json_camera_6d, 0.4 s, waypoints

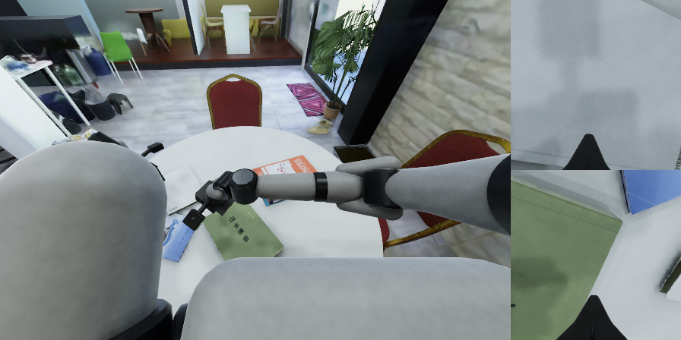R -138 128 598, -24 56 79, -82 -55 14, 0. L -358 38 688, 47 51 72, 74 21 -64, 0. Base. Camera 590, 0 -69 -72
{"right": {"position": [-0.138, 0.128, 0.598], "rotation": [-0.518, 0.612, -0.597, -0.820, -0.554, 0.144], "gripper": 0.000}, "left": {"position": [-0.358, 0.038, 0.688], "rotation": [0.478, -0.833, 0.279, 0.740, 0.211, -0.638], "gripper": 0.000}, "base": [0.000, 0.000, 0.000]}

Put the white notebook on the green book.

{"right": {"position": [-0.138, 0.128, 0.598], "rotation": [-0.518, 0.612, -0.597, -0.820, -0.554, 0.143], "gripper": 0.000}, "left": {"position": [-0.357, 0.038, 0.688], "rotation": [0.478, -0.833, 0.278, 0.740, 0.211, -0.639], "gripper": 0.000}, "base": [-0.005, 0.020, -0.030]}
